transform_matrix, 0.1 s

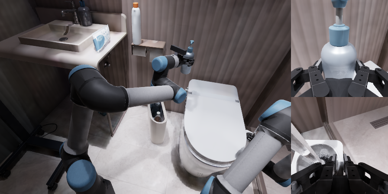R 604 -579 271, 61 -30 -73, -42 -91 2, 13. L 733 -9 750, 84 -48 -26, -50 -86 -3, 60. Camera -196 -1 1234, 71 21 -67, 28 -96 0
right matrix: 0.671 -0.422 0.609 0.604 -0.296 -0.906 -0.302 -0.579 0.680 0.022 -0.733 0.271; gripper: 0.013
left matrix: 0.212 -0.504 0.837 0.733 -0.152 -0.863 -0.482 -0.009 0.965 -0.025 -0.259 0.750; gripper: 0.060

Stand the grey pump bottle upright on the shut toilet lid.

right matrix: 0.671 -0.422 0.609 0.603 -0.297 -0.906 -0.301 -0.578 0.679 0.022 -0.734 0.185; gripper: 0.000
left matrix: 0.177 -0.592 0.787 0.672 -0.163 -0.806 -0.569 -0.076 0.971 -0.028 -0.239 0.689; gripper: 0.020
